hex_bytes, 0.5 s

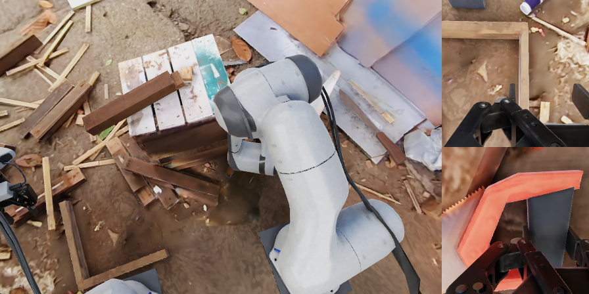R 243 1171 373, 30 95 7, -82 29 -50, 40. L -570 900 87, 20 84 -50, -93 0 -37, 65. Camera 1187, 0 95 32, 100 0 0

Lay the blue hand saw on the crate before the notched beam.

81F6964056DB7EF88BFE68008008008008008003F3
